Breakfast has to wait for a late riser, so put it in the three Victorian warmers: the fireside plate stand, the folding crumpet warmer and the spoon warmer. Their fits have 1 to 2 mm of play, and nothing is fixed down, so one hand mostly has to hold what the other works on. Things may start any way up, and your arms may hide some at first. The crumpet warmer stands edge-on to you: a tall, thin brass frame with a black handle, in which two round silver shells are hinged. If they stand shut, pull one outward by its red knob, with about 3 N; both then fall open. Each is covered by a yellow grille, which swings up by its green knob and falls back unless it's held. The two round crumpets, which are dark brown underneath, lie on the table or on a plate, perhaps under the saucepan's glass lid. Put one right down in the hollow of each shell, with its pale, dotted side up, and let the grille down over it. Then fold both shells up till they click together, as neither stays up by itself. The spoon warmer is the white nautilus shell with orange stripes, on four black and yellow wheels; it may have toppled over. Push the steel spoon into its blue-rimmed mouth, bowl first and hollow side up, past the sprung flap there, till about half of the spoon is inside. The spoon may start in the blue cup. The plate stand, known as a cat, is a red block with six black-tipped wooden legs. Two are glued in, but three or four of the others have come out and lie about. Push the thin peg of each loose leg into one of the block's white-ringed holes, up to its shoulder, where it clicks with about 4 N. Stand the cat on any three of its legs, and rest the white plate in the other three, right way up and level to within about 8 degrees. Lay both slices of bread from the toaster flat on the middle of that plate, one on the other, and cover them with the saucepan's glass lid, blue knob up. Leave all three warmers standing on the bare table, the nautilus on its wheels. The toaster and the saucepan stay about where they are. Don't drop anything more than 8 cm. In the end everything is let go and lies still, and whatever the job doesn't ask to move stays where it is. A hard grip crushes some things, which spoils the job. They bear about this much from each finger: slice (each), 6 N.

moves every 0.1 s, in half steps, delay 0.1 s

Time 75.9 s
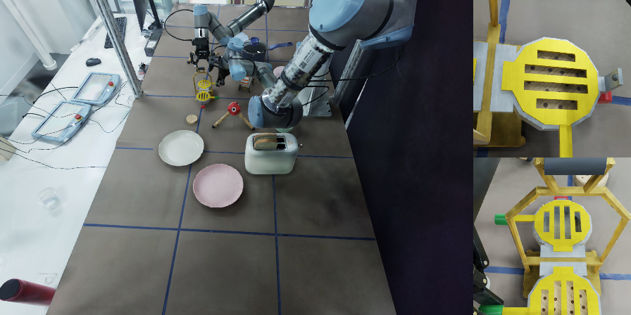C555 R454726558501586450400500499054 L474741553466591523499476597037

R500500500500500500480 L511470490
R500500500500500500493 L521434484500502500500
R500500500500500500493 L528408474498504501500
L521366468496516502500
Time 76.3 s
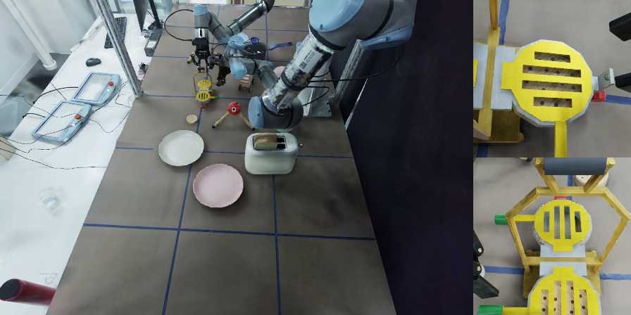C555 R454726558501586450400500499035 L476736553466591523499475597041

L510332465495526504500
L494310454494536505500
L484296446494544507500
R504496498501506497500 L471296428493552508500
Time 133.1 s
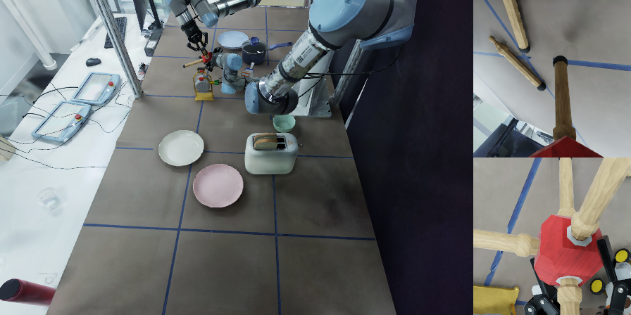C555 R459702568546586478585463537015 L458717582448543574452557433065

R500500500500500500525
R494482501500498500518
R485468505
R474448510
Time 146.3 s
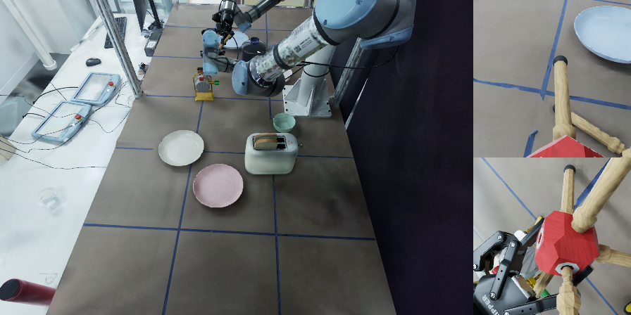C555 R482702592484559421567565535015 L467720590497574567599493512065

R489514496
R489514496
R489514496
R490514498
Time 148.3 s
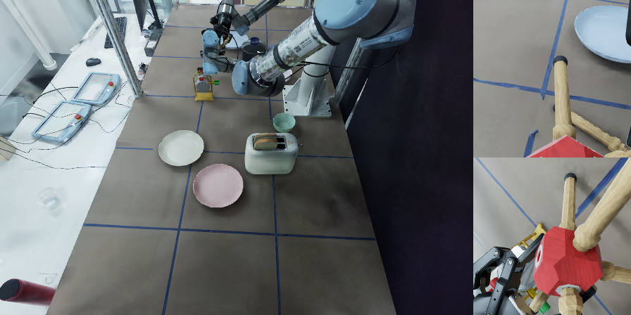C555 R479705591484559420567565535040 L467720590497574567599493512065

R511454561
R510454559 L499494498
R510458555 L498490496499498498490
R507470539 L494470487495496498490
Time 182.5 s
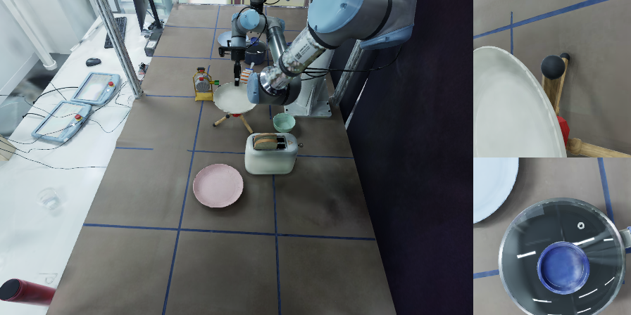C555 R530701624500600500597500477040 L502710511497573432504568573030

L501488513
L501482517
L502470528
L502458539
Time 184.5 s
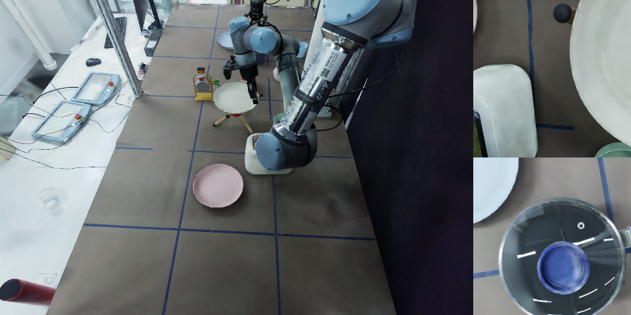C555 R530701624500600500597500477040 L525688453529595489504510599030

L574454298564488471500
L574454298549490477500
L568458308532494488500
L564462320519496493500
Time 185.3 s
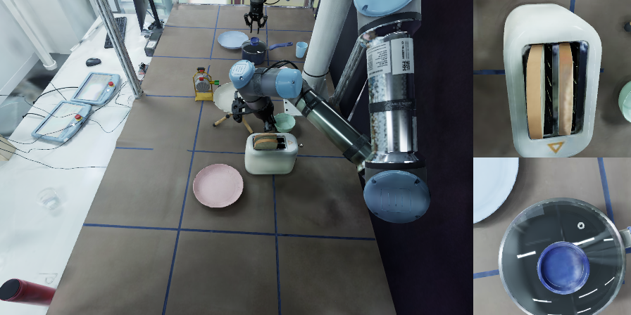C555 R530701624500600500597500477040 L539680411542589518498481598030

L511494475
L505496487
L504496494
L503498497
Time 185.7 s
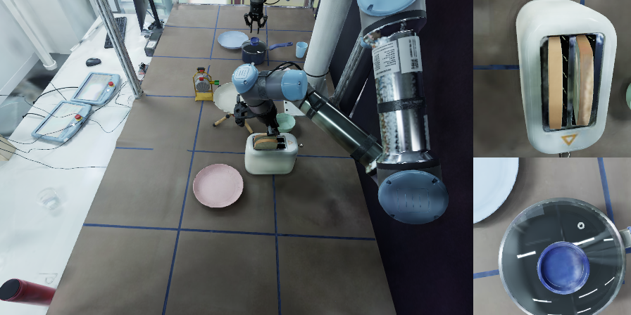C555 R530701624500600500597500477040 L540679408542589518498481598030

hold
hold
hold
hold
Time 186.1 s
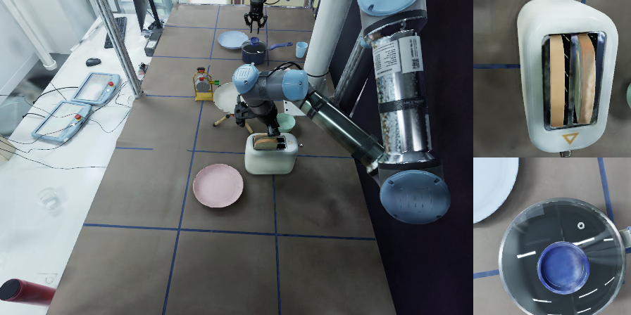C555 R530701624500600500597500477040 L540679408542589518498481598030

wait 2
L490512502500500500490
L484524503500500500490
L465550505500498500490
L450572506
L446584507
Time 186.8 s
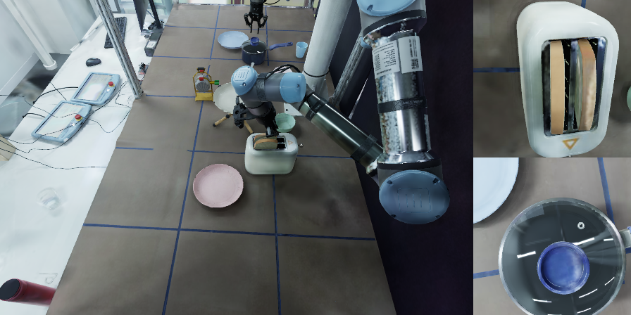C555 R530701624500600500597500477040 L538682408541589518498481598020

L449590508
L462582509
L476574509
L488560508
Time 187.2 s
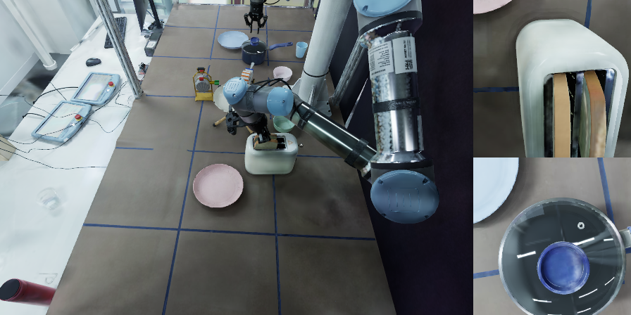C555 R530701624500600500597500477040 L532693409541589519497481598020

L498550505
L504538505
L508532503
L508526503
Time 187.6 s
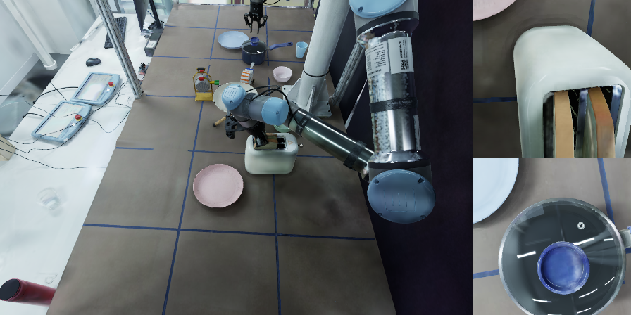C555 R530701624500600500597500477040 L532698410541589519497481598020

L508524503
L508522503
L509522500
L509522500
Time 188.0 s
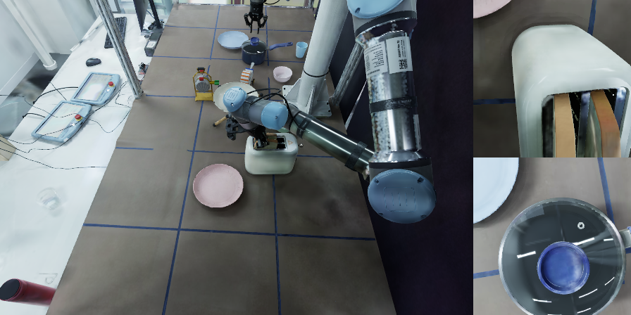C555 R530701624500600500597500477040 L532700411541589519497481598020

L509522500
L507516501
L504512500
L504508498
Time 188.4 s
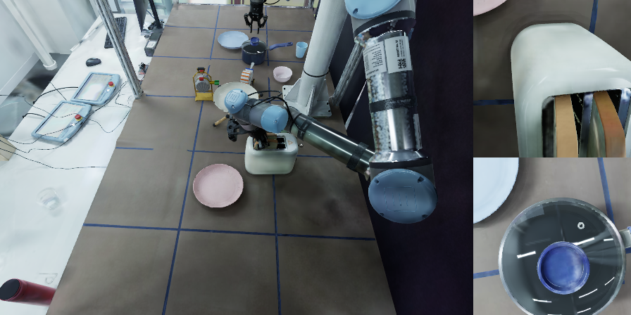C555 R530701624500600500597500477040 L533702411541589519497481598020

L502506499
L501504497
hold
hold
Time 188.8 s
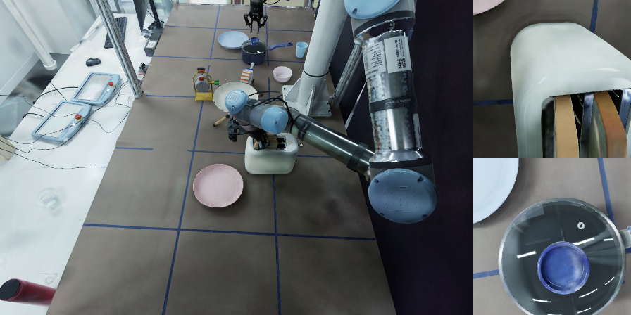C555 R530701624500600500597500477040 L534703411541589519497481598020

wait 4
L501500502499500498490
L502498504500500500490
L500498504500502500490
L500498504
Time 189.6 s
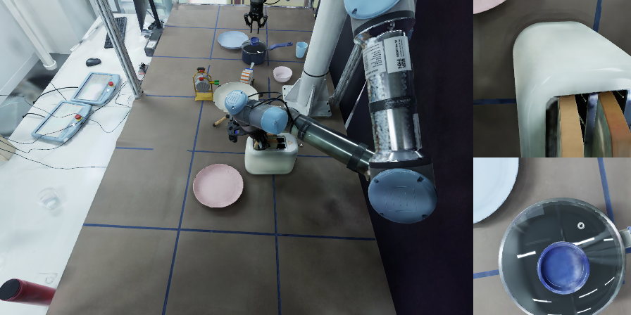C555 R530701624500600500597500477040 L534703411542589518497481598014

L499492503
L499486503
L498476501
L497468499
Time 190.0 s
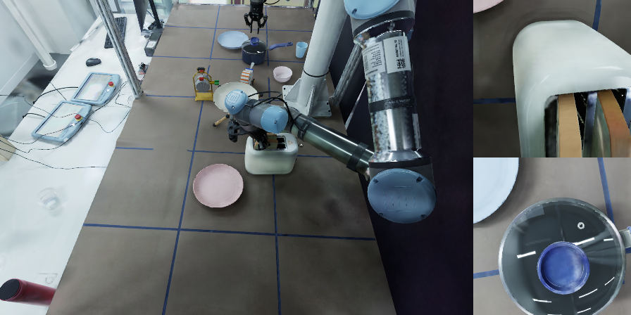C555 R530701624500600500597500477040 L534703411542589518498482598010

L497448495
L498428490
L499408487
L499394483
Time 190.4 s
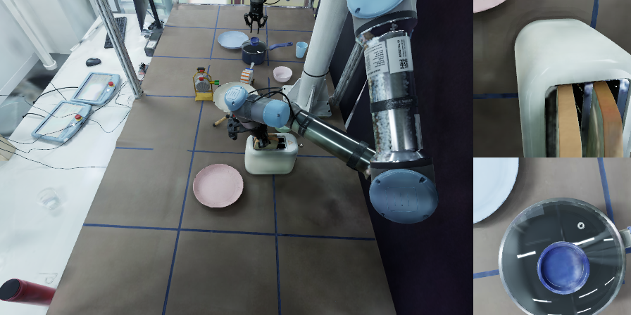C555 R530701624500600500597500477040 L534696410542589518498482598010

L494384483498498501500
L488376484
L446376497492496502500
L405378509486492502500
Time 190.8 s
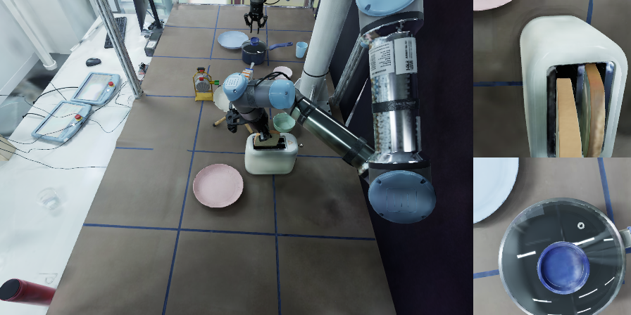C555 R530701624500600500597500477040 L532683408542589517497483598010

L365380527479490503500
L338382540475488503500
L324384553470486503500
L317386561469486504500
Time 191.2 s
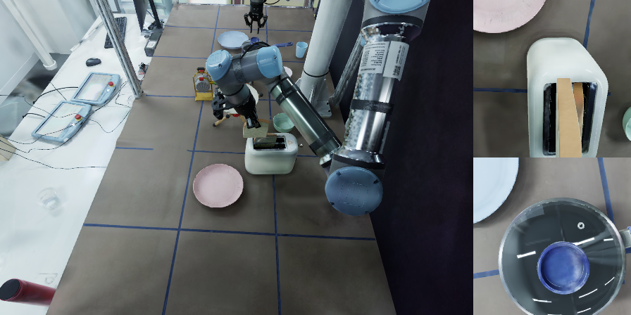C555 R530701624500600500597500477040 L516670411541591511493491599010

L315390572466484503500
L315392581465484501500
L317400596462482500500
L320406607460482499500
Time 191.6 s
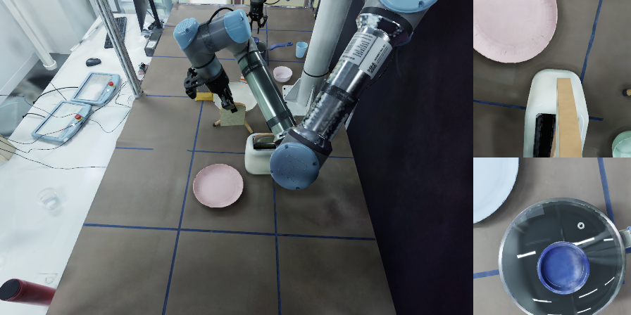C555 R530701624500600500597500477040 L494658419540592500487505599010

L326416625457480498500
L334424636454480497500
L348444656451478494500
L361458670447476491500
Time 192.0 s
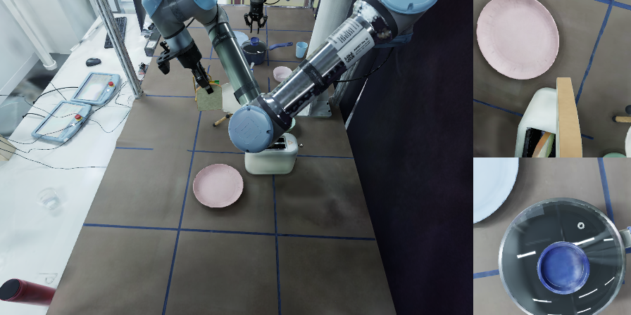C555 R530701624500600500597500477040 L473648433542590487479524595010

L390486685444474488500
L415510698441472483500
L463544696441472481500
L501574693442472479500
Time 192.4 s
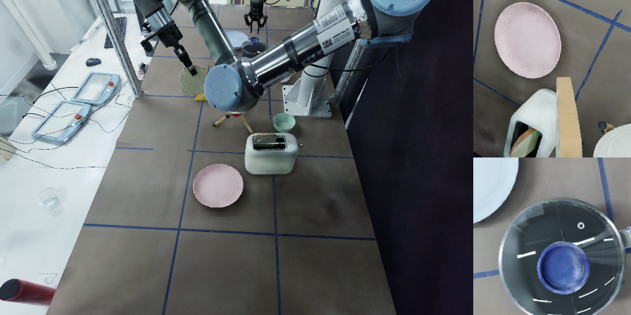C555 R530701624500600500597500477040 L460647455550582472471546584010

L547600672445474477500
L580620655447474476500
L610634628454476477500
L629642608459478477500
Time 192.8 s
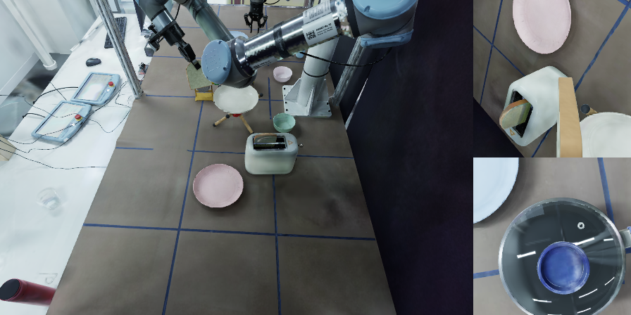C555 R530701624500600500597500477040 L465660475561569461468567567010

L645646585463480477500
L655648569468482478500
L651642551471484480500
L648636535476486482500
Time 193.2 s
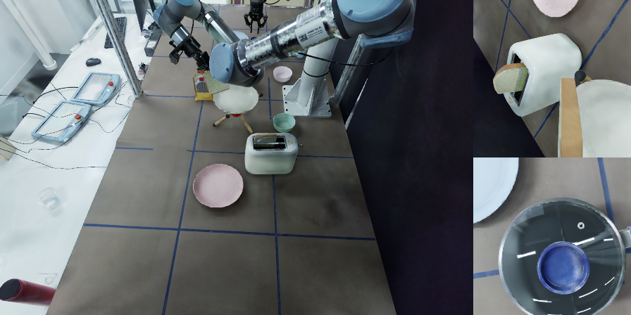C555 R530701624500600500597500477040 L483677485570556457470579554010

L623612522481490487500
L600588516486492489500
L566558509490494493500
L540536506494496496500
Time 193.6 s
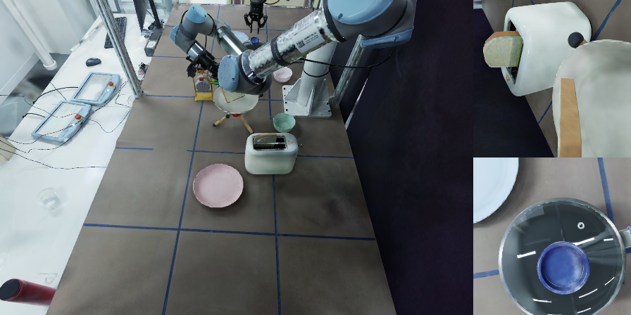C555 R530701624500600500597500477040 L497690488575549456472584546010

L521520503
L512510501
L504506500
hold
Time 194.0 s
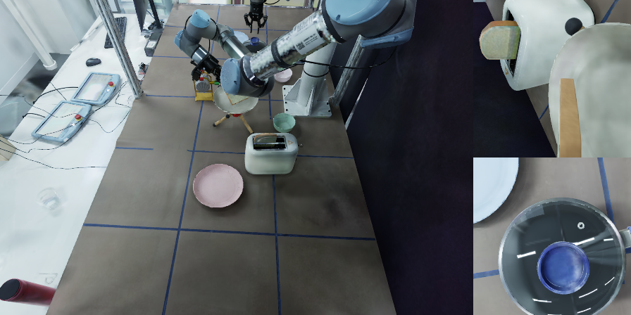C555 R530701624500600500597500477040 L499692488576547456473585545010

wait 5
L500510500502498499500
L501520502503494497500
L501530502503490497500
L500540500504488494500
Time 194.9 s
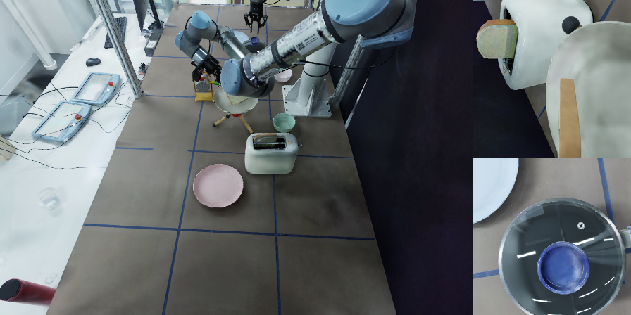C555 R530701624500600500597500477040 L500694489577548457472585545010

L500540500503490497500
L499538498503492497500
L499532498
L499528498
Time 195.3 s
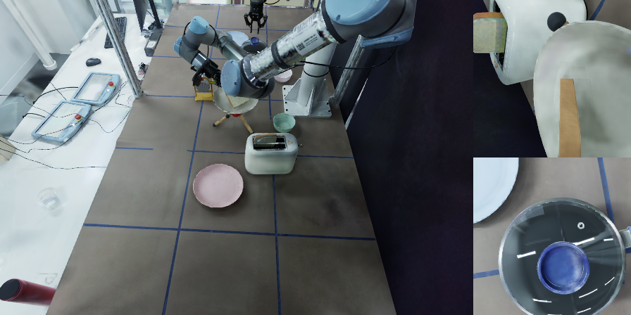C555 R530701624500600500597500477040 L500699489579547461472585545010

L500520500
L500514500
L502508499
L502504499
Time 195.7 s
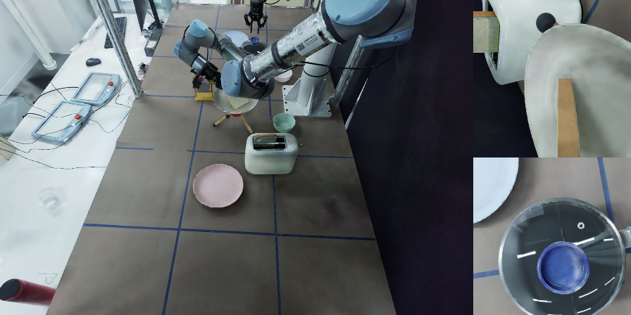C555 R530701624500600500597500477040 L500701489580547462472585545010

hold
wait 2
L500500500500500500509
L500500500500500500509
L497498503500500500509
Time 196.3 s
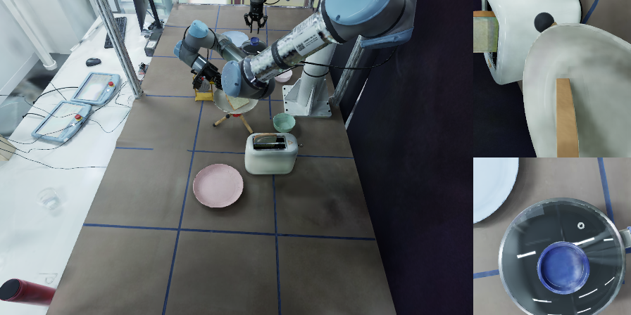C555 R530701624500600500597500477040 L500701489580547462472585545010

L496498506500500500509
L491498513
L487494519
L481492531
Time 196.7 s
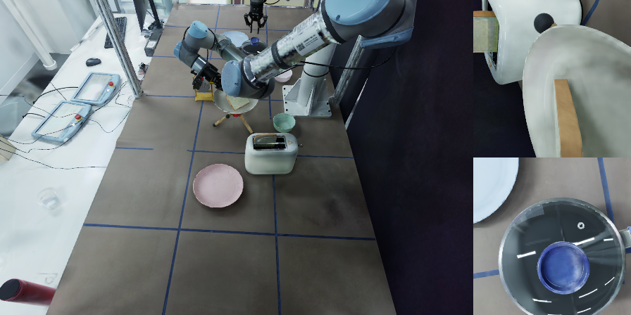C555 R530701624500600500597500477040 L499701489580546462472585544020

L477490537
L474490543
L470488545
L464472552
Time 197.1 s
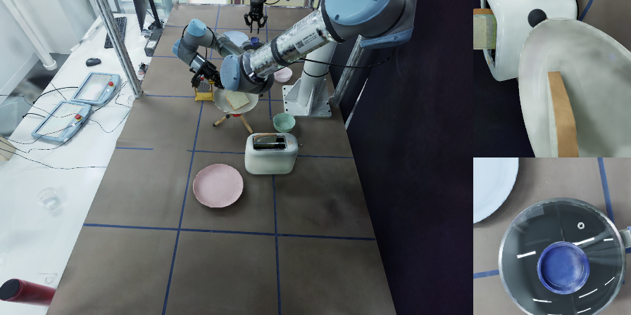C555 R530701624500600500597500477040 L497701493580546462472585544020

L460456556
L462428551505502502500
L467408544508502503500
L495418498522504505500
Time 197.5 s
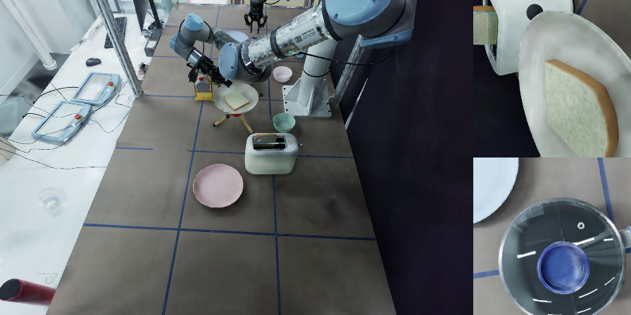C555 R530701624500600500597500477040 L493696499580547462472585545020

L520434453535506508500
L547452406550510512500
L568468367558512515500
L584472340566516518500
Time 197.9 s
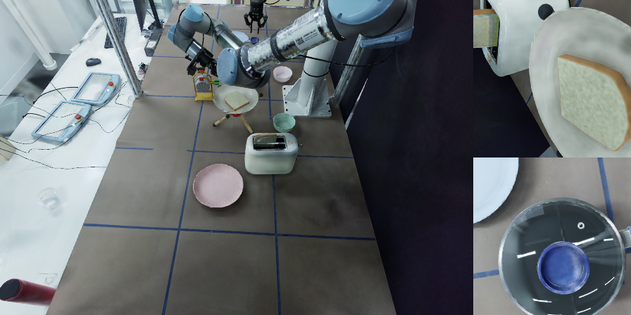C555 R530701624500600500597500477040 L496689493577555467471576558020

L597474323571518520500
L601474314574520521500
L606472310574522523500
L608472309574524525500
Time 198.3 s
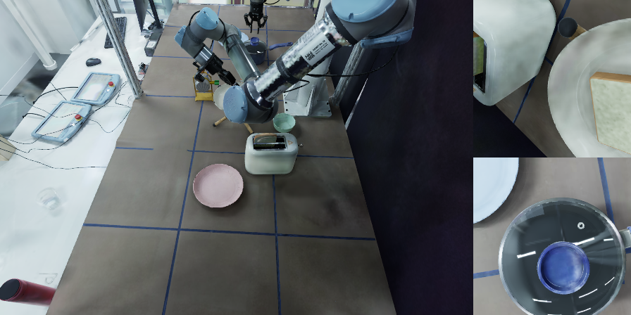C555 R530701624500600500597500477040 L507687472570568480471553579020

L608472309573526528500
L607472312572528531500
L607470312572530531500
L608470314571530533500
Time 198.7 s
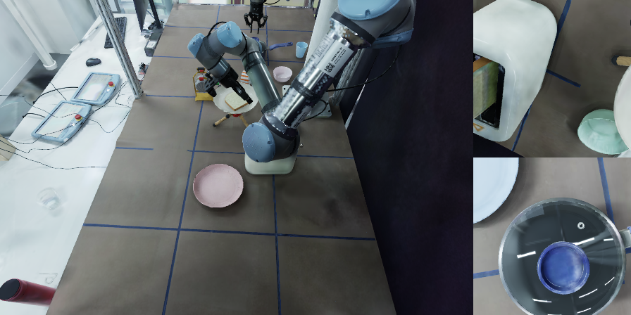C555 R530701624500600500597500477040 L519685449561579496476524594020

L607468316570532536500
L601470328562530535500
L594470342558528535500
L577474372547524529500
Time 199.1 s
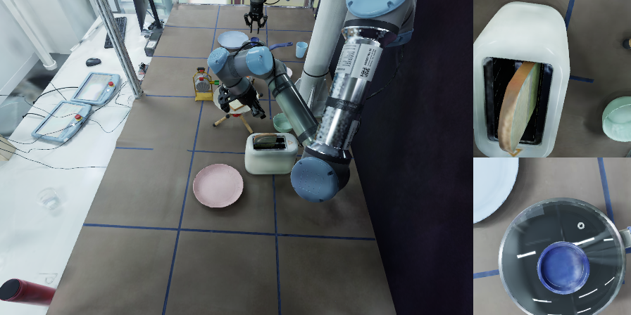C555 R530701624500600500597500477040 L531682427549586512487494599020

L563478398538520524500
L542482434525514517500
L525488460516508510500
L513492481510504507500
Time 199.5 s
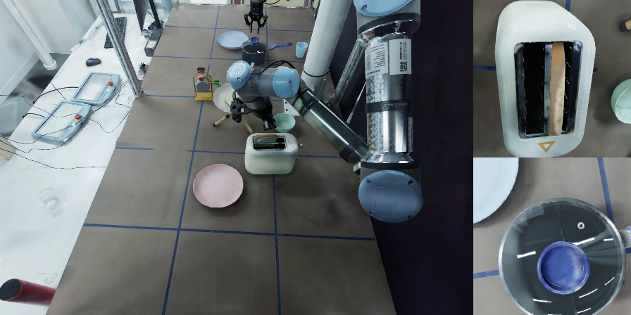C555 R530701624500600500597500477040 L538680415543588521495479598020

L507494490504502505500
L503496497
hold
hold
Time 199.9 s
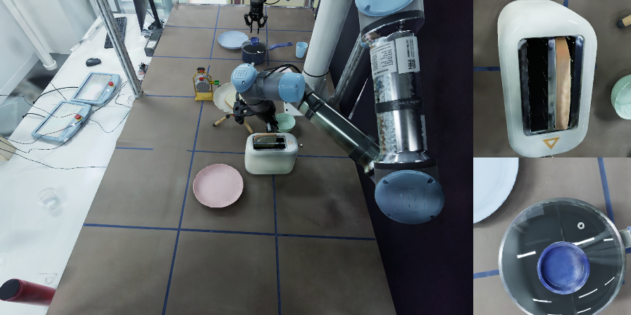C555 R530701624500600500597500477040 L539680414542588522497477597020

hold
hold
hold
hold
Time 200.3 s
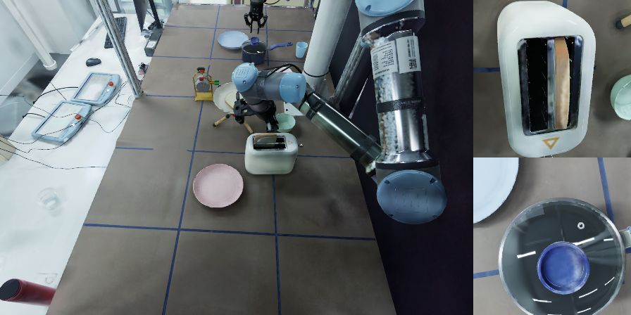C555 R530701624500600500597500477040 L539679414541588522497477597020

hold
L491514504
L483526506
L466554511
L455576517
L454588519
L456592520
